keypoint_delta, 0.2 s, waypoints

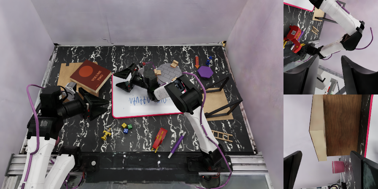R -125 836 589, -90 6 42, 4 100 -4, 87. L -141 657 339, 74 39 55, 25 -92 31, 42. Camera 930, 1 86 51, 100 -1 0

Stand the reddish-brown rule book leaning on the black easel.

R493491506501482490492491498 L500500500501496501499504498
